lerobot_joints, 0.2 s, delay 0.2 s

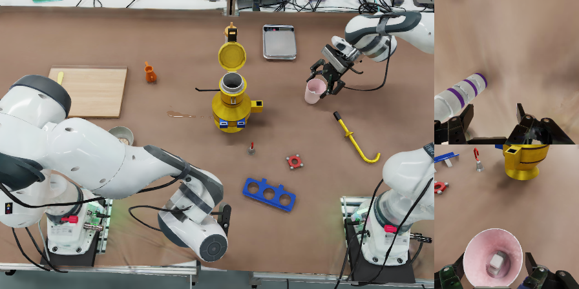R joints -29 37 36 -114 17 126 -127, 507 -344 59, -34 56 -76, 86 50 -1, 84. L joints -83 12 -19 -136 32 120 -34, -2 127 82, 48 25 -84, -88 13 -46, 67. Camera -285 17 1158, 44 2 -90, 3 -100 -1
{"right_j1.pos": -29.0, "right_j2.pos": 36.8, "right_j3.pos": 36.0, "right_j4.pos": -114.3, "right_j5.pos": 16.6, "right_j6.pos": 125.6, "right_j7.pos": -127.2, "right_grip.pos": 99, "left_j1.pos": -83.2, "left_j2.pos": 12.4, "left_j3.pos": -19.4, "left_j4.pos": -136.3, "left_j5.pos": 31.9, "left_j6.pos": 120.2, "left_j7.pos": -34.4, "left_grip.pos": 79}

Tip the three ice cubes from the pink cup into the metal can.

{"right_j1.pos": -29.3, "right_j2.pos": 36.1, "right_j3.pos": 36.3, "right_j4.pos": -116.0, "right_j5.pos": 17.1, "right_j6.pos": 127.5, "right_j7.pos": -127.6, "right_grip.pos": 100, "left_j1.pos": -83.2, "left_j2.pos": 12.4, "left_j3.pos": -19.4, "left_j4.pos": -136.3, "left_j5.pos": 31.9, "left_j6.pos": 120.2, "left_j7.pos": -34.4, "left_grip.pos": 80}
